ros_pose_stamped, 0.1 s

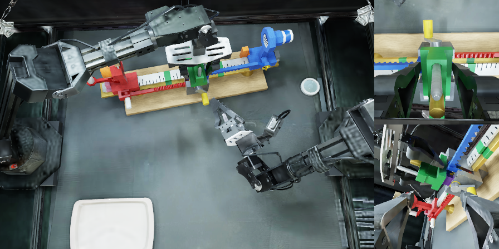R 85 -73 152, 92 40 -3, 13 -37 -92, 64. L 173 -23 151, -1 0 -100, -15 99 0, 44. Camera -171 13 885, 27 -1 -96, -3 -100 0
right_pose: {position: {x: 0.0848, y: -0.0732, z: 0.1520}, orientation: {x: -0.666, y: 0.265, z: -0.490, w: 0.496}}
right_gripper: {position: 0.0644}
left_pose: {position: {x: 0.1734, y: -0.0232, z: 0.1505}, orientation: {x: 0.075, y: -0.997, z: -0.001, w: 0.007}}
left_gripper: {position: 0.0438}

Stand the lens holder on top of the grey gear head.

right_pose: {position: {x: 0.0848, y: -0.0733, z: 0.1518}, orientation: {x: -0.666, y: 0.265, z: -0.490, w: 0.496}}
right_gripper: {position: 0.0650}
left_pose: {position: {x: 0.1799, y: -0.0232, z: 0.1516}, orientation: {x: 0.083, y: -0.997, z: 0.000, w: 0.003}}
left_gripper: {position: 0.0000}
